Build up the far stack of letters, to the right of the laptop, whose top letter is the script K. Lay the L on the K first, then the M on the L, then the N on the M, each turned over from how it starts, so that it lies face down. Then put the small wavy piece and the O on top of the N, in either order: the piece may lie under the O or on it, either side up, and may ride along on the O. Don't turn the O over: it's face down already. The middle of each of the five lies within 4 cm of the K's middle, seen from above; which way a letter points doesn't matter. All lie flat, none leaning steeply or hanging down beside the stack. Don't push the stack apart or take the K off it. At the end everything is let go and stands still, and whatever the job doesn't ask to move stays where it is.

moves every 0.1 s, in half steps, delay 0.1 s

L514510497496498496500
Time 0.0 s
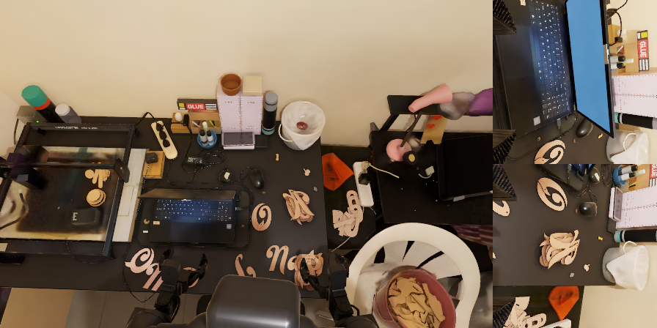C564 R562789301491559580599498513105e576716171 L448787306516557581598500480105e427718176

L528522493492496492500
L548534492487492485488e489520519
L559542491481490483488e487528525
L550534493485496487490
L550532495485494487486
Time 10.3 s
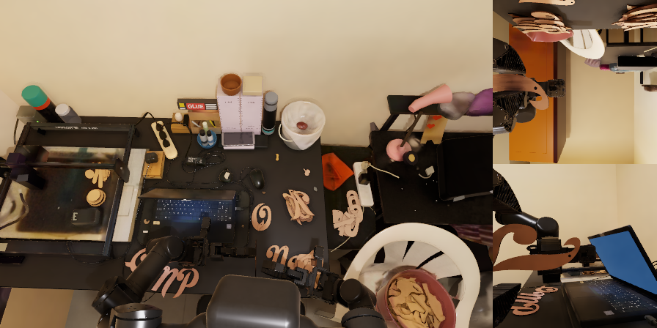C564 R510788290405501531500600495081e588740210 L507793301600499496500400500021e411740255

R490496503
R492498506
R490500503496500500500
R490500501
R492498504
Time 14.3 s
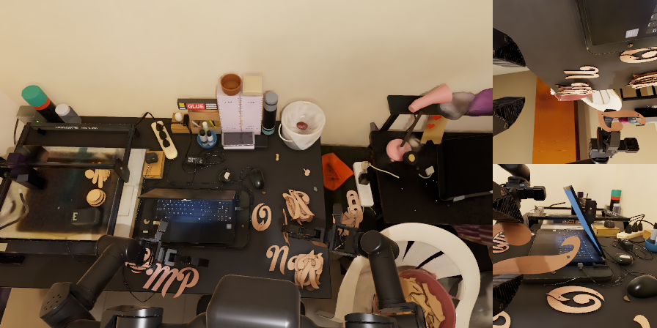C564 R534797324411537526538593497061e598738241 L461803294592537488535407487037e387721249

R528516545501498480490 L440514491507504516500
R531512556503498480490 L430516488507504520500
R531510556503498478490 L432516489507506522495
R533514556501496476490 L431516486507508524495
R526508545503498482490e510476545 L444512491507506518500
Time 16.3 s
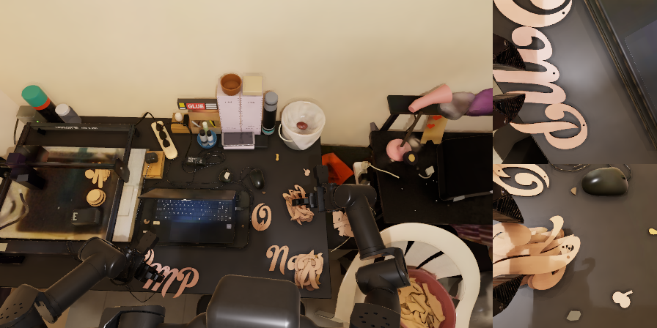C564 R556818357475594523597524509061e589729273 L412823286520598495584480450028e375701242

R494518498501496484490 L504518496507510524500
R498512500501498490490 L506510504505506514500
R496510502 L504508504503504510500
R500510504 L500510506505502510500
R498510502 L504510502504502508500
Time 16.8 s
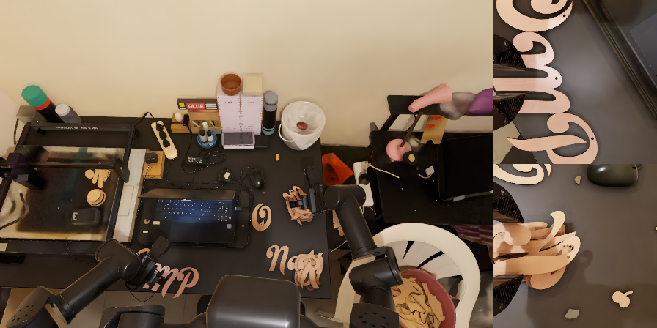C564 R555821357484596524598514512061e586731274 L412827285503600499583497444028e378708241

R498504502 L502512500
Re508494504 L502514500
Re510492505 L500508502
R508502502
R506500502 L502500504
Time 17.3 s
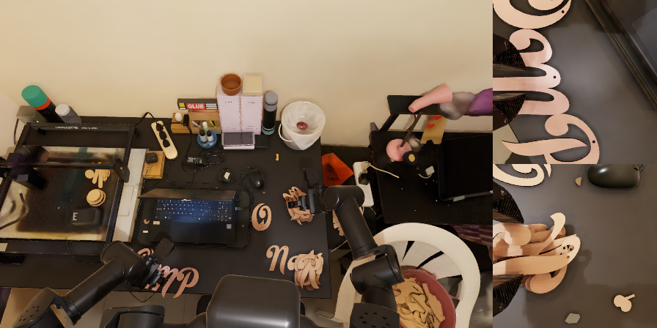C564 R554822357484596524598514512061e586730274 L412830285500600500583500444028e379711241

L502500504
L500498504
hold
hold
hold
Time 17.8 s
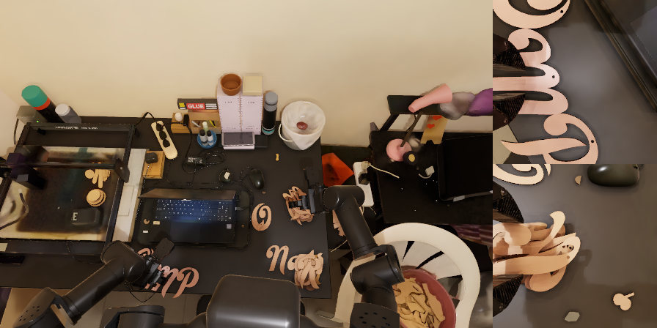C564 R554822357484596524598514512061e587730275 L413830285500600500583500444028e379712241

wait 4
R502506500 L502508498
R502510500 L502516496
R502512500498500500490 L502520492
R500510502 L502520492
R496510502498500500490 L502518496
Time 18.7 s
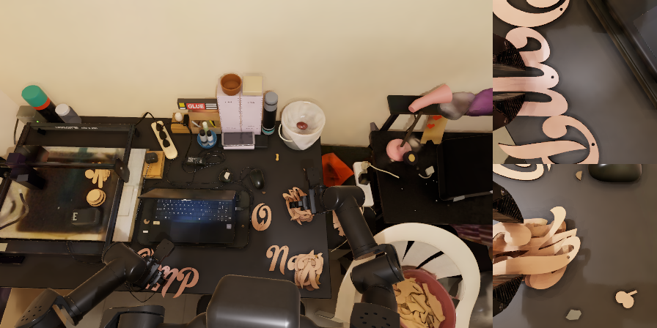C564 R556824357484596523598514511061e586730275 L412832285500600500583500444028e380713241

R494510500 L504516498
R496510500 L502512498
R496510502 L502508498
R494506500500498500517 L502504498500500500482
R494502500500498500517 L502504498500500500482
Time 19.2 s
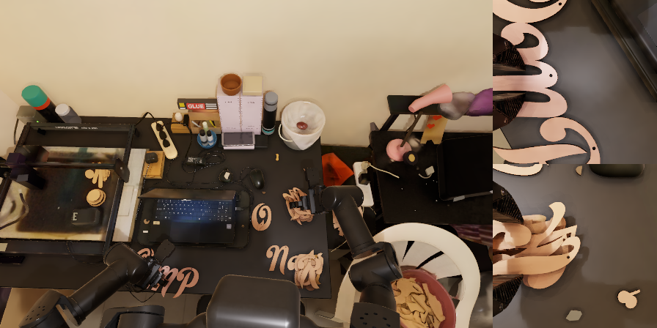C564 R556826357484596523598513511062e585729276 L412835285500600500583500444026e381714241

R496500500500500500514 L502502498500500500486
R496498502500500500506 L502502496500500500491
R494482500 L502484496500500500491
R494464500 L502466498500500500491
R492438496500500508500 L504438502498500496490
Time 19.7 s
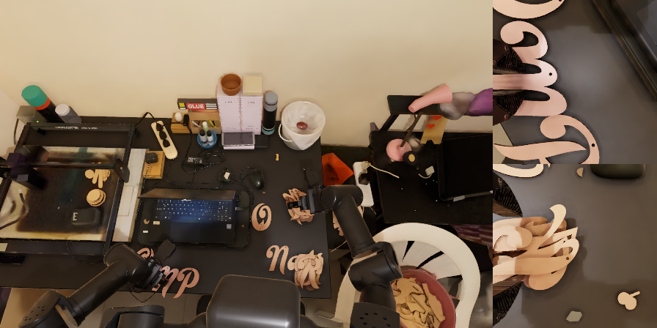C564 R555824357485596522598513511076e586729276 L413833284501600500583500444019e380713241

R495424486499502512500 L510418505498498494490
R490426469499504518500 L535412512497496486490
R480434455499504524500 L559414513493494478490
R483456447499504522505e543510448 L567438515493494480490
R485472449499504518505e543504450 L563460521497496484490
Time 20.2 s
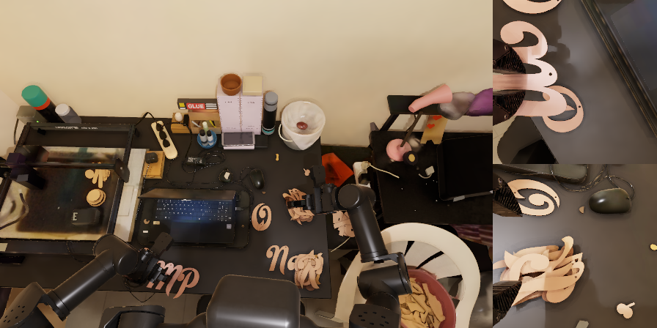C564 R550807350470593522595528509077e592731269 L423814285513599495584486448019e376704242

R487486445497504514500 L569470518497496482490
R490494465497502510500 L539480512499498490490
R490492467499502510500 L539484514499496490490
R484484459499502514500e532496460 L557482513495496486490
R479486445497504516500e537496450 L571478518495494482490
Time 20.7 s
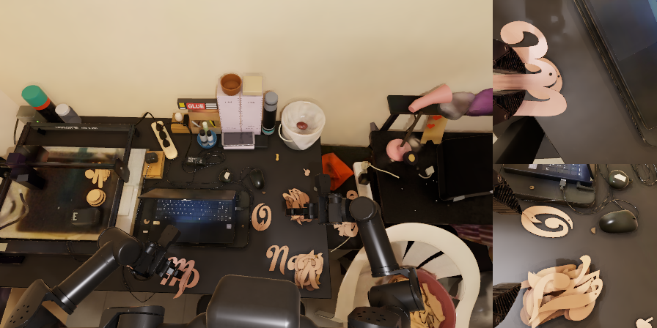C564 R546802340459589522591541506081e598733259 L437808287526596492583474451019e378709244

R494498464498502508500 L541486514499496490490
R486496461497500510505 L540486510499498490490
R482486457499502514505 L556482511495496486490e509508522
R479486447499504516500 L571478514495494482490e513512527
R479486441497504518500 L565480513495496484490
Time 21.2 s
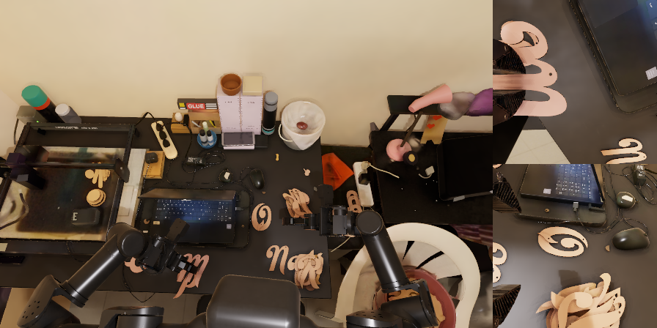C564 R541799330449583521586551504085e603732249 L452803290539592490581461456019e382714247

R475482439497504520500 L570478512493496482490
R481486447497504516500 L560482511495496484490
R479486443497502518500 L557482513495494482490
R475482439499504522500 L566480511493492478490e511510515
R484488451497504514500 L548486508495494484490e505502514
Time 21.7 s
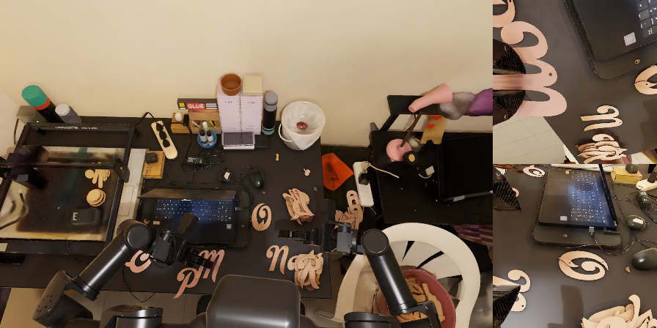C564 R534794316436574522575566501085e606733235 L468798293554583487575446462019e386720251

R484490451497504516506e511490450 L544488506495496484490
R479482449499504522506 L556482509491494478490
R477486437497504524507 L564480511491492474490
R477486441497504526505 L558482511491492474490
R478488451497506526505 L550484509491492474490
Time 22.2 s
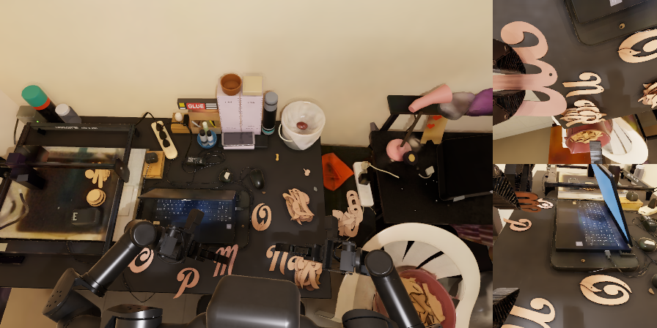C564 R528790303423560523561579497092e607731221 L482793295570570486564430470019e390723253

R476488457495506524500 L546486506491492474490
R472490463495504526500 L542488506491492474490
R472490469497504526500 L540490506491492474490
R471496477497506526505 L536490506489492473490
R471496483497506526505 L534490504489492473490
